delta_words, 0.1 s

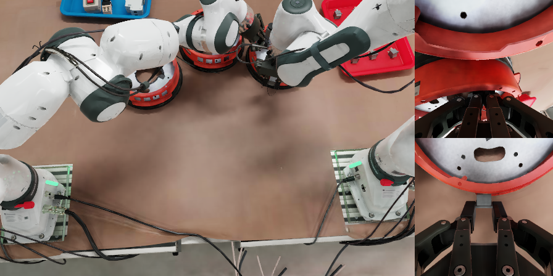R 207 1023 563, 0 100 -2, 96 -1 -30, 24. L 201 1035 733, 54 83 16, 7 -24 97, 0. Camera 1085, 0 94 34, 100 0 0

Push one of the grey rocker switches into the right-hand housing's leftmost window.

R right 5 up 3 near 4 tipaway 1 close 24 L left 14 down 25 near 10 tipnear 2 cw 1 tipleft 2 close 1
